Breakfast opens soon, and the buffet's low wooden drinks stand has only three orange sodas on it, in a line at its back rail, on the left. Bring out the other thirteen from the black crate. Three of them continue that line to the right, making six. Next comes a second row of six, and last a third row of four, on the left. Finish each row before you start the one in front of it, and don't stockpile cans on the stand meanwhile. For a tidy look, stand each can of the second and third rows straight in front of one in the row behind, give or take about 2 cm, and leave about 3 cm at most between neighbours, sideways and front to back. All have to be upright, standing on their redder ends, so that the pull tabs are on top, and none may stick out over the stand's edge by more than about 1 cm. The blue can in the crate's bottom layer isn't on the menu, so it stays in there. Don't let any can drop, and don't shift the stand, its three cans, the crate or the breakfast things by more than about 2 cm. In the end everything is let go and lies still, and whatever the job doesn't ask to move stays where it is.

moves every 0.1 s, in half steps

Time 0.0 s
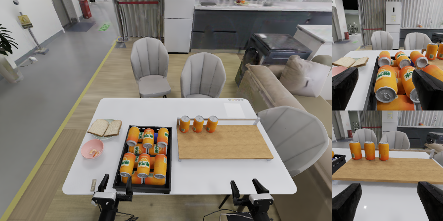C545 R589680318492512599600498508083 L449674318506502600600503494084

R486490502492492504490 L485496506490490500500
R469480504484484511490 L469492514480482500500
R454464507476478514495 L454484520471474498500
R446442511474476518500 L448472525471470495500
R441434517469476517500 L441468527469468494500
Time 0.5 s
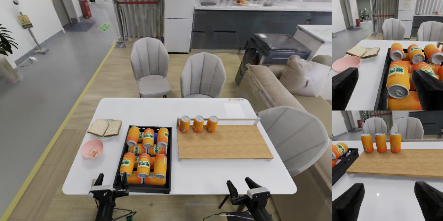C545 R581679318478527594598509520074 L441674320490519598599503510084

R436436521468476515500 L438468531469468491500
R430442525466478511500 L436468531469468491500
R428446528466480511500 L433468531470468490500
R424450530467484507500 L427468532471466488500
R424454530468488505500 L424470530473466486500
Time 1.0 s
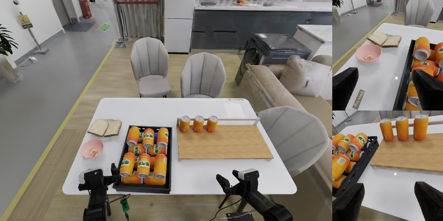C545 R566672322461549578592524531074 L428670326469542585594502533084

R426458531472494501500 L422474526471466485500
R429460533476496499500 L422476523472468484500
R429462533478500498500 L424482520473468482500
R429464533481500498500 L427486516473470482500
R427464529484502498500 L433490511475472483500
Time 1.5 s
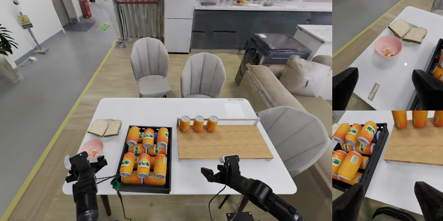C545 R550669327459565563591531528074 L412668330459563565585500553084

R428464528487502497500 L437492507477474484500
R430466525490504497500 L448494502481478485500
R430464525490506497500 L454490500484482488500
R433468524492508497500 L474490498491488493500
R432472523494508495500 L490488497495494496500
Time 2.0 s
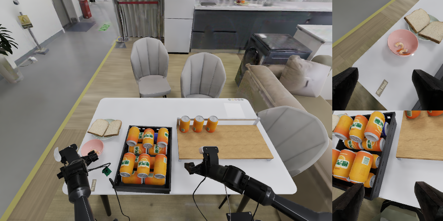C545 R532669331461574555592532521074 L402670331457575551577501563084

R434476523496510495500 L498486496
R436480521496512495500 L500484497
R438484521498514493500 L500484497
R443486522499514494500 L500484497
R446490521501514493500 L500488497
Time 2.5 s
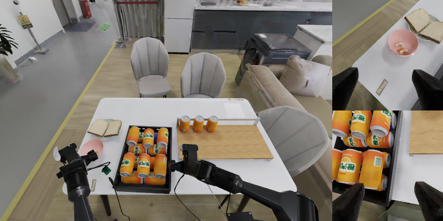C545 R515674333468581550595529512074 L402669331458576550577501564084

R448492518503514492500 L500492497
R451494518505514491500 L500494497
R455494516506516492500 L501496498
R461492515506516492500
R471488515508514493500
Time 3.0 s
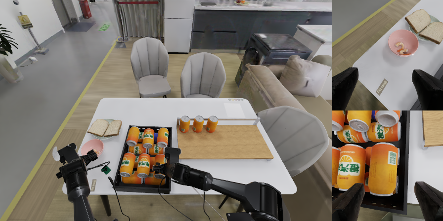C545 R501684333477585548597524504074 L402668331457576550576500565084

R485476516509512495500
R493468515511510496500
R498462516512510497500
R501458516512510497500
R505454516512508497500
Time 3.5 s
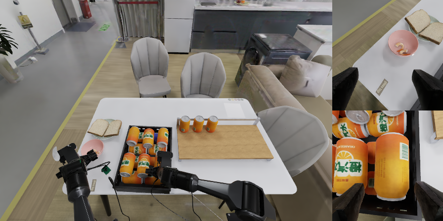C545 R494692332482586547598521500074 L402668331457575550576500565084

R514446518512508497500
R517444518514506498500
R517442518514508498500
R512444517514508498500
R512444517511508499500
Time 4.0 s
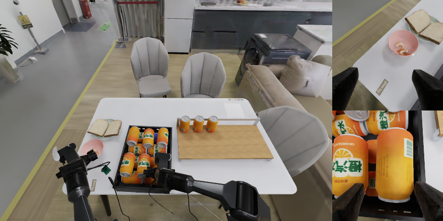C545 R492694332484587548598519498074 L402668331457575550576501565084

R512444517513506500500
R517440518513506500500
R519438518513504500500
R519438518513504500500
R519438518513504500500
R519438518513504500500
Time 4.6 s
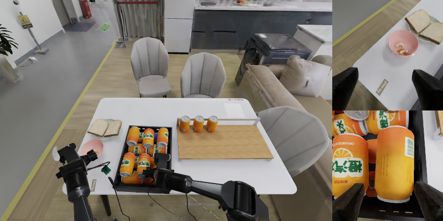C545 R492694332485587548598519497074 L402668331457575550576501565084

R519436518513504500500
R519444515510504500500
R515456509507502501500
R511472506
R506488502
